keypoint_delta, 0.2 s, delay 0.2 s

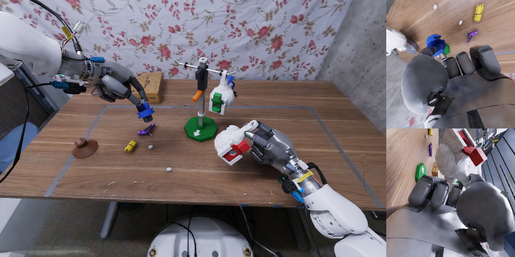R 144 345 318, -93 -32 18, -6 -36 -93, 21, tips -38 -145 234, -38 -176 234, -13 -138 139, 5 -143 129, 24 -148 124. L -150 309 386, 50 82 -29, -14 41 90, 10, tips -51 158 221, -51 176 222, -25 148 130, -6 152 122, 12 163 111. Camera 538, -1 73 69, 100 1 0

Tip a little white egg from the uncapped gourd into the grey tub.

R418479530483595404494620440i500500500m500500500 L500500500501496491498505510t500500500i500500500
